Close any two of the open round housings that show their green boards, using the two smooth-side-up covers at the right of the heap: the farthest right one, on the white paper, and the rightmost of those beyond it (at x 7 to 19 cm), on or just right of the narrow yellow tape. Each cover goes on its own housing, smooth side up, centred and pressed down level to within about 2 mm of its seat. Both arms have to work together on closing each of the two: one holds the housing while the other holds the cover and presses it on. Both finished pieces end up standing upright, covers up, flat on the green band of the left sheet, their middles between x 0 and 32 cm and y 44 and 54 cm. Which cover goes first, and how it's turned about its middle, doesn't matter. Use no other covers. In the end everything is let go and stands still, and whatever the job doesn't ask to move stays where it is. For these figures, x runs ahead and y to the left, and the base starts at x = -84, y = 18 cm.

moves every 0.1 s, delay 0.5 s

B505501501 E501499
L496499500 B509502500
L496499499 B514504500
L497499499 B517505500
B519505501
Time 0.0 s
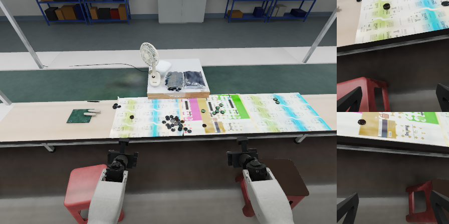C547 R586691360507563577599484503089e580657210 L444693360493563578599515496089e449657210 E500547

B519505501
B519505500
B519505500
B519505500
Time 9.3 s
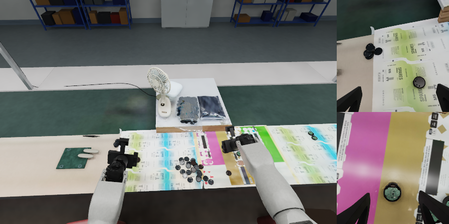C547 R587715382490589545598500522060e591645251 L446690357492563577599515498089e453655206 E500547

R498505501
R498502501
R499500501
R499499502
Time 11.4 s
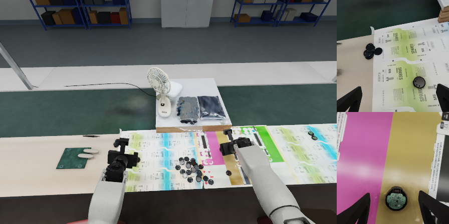C547 R586723382489588546598500522060e588645253 L446690357492563577599515498089e453655206 E500547

hold
hold
hold
R500501499500500500461
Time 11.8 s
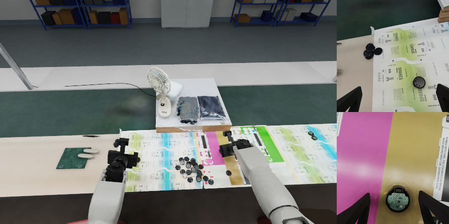C547 R586725382490588546598500522060e588645253 L446690357492563577599515498089e453655206 E500547

R500501499500500500461
R501501499500500500475
R501500500500500500492
R501500500500500500492
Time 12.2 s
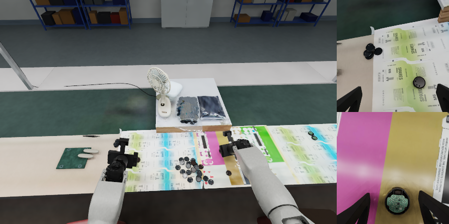C547 R586725382490588546598500522060e588645254 L446690357492563577599515498089e453655206 E500547

R501500500500500500492
R501489499500498501490 L507501502503503500463
R500477499500497503490 L514502503506506499463
R501467499501494506490 L522504504508510499478
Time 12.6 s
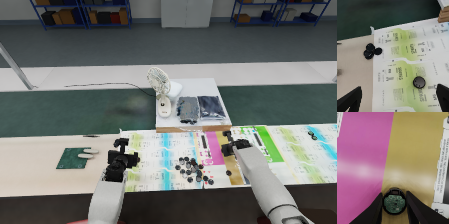C547 R586725382489588546598500522029e588645254 L446690357492563577599515498089e453655206 E500547

R503463501502491508490 L524508501508511499500
R502463500502490508490 L524508502509511499500
R498464499501490508490 L523506503510511499500
R485469497501490509490 L524506503510511499500
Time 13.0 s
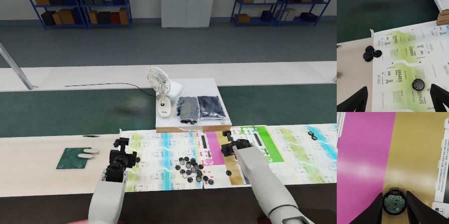C547 R585723381488588545597501524029e589645253 L448689358494560580599515496065e453655206 E500547

R476474496501490509490 L523506503509511500500
R469479496502490510490 L523506504509511500500
R466482496502490510490 L524505504510511499500
R467484496502490510490 L523502506510510499500
